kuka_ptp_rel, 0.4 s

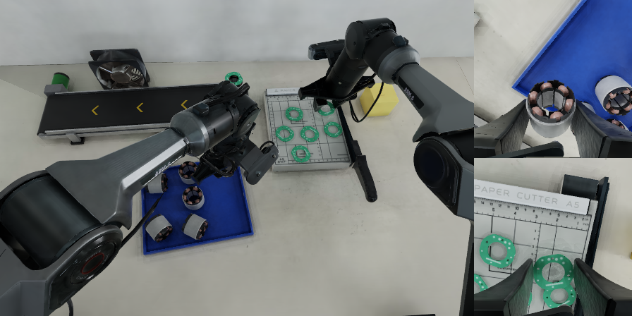R joints 9 137 -118 2 67 -1, 512 -218 36, 14 3 -99, 16 -99 0, 41. L joints -42 129 -101 10 67 88, 362 29 35, 10 11 -99, -74 67 0, 43. Camera 89 9 589, 46 -2 -89, -4 -100 0

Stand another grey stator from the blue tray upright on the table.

R: PTP_REL {A1 -0.05, A2 0.08, A3 -0.15, A4 -0.18, A5 0.09, A6 -0.49}
R: GRIP(35.1)
L: PTP_REL {A1 1.55, A2 -1.77, A3 1.37, A4 -3.25, A5 -1.14, A6 2.95}
L: GRIP(36.7)
